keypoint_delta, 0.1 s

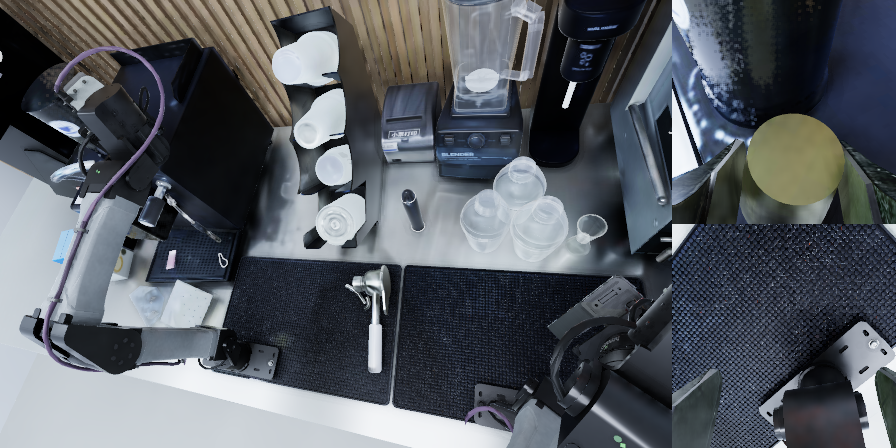R 183 574 54, 41 83 37, 57 8 -82, 87. L -576 410 477, -77 12 63, 63 1 78, 51. Camera 810, -28 85 44, 95 32 0

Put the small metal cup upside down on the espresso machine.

R500500500500500500500500500 L501504500489500487511500516
